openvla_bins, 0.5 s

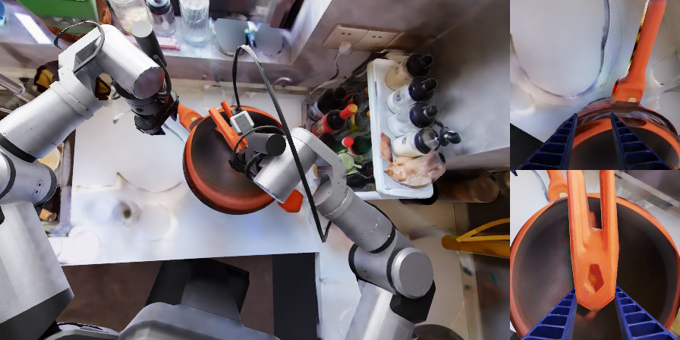R -27 -52 721, -35 -20 92, 84 -49 22, 44. L -237 -122 725, -9 20 98, 55 -81 22, 46. Camera 910, 18 -13 -97

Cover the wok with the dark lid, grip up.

128 129 133 128 128 128 0 128 128 128 128 128 128 112
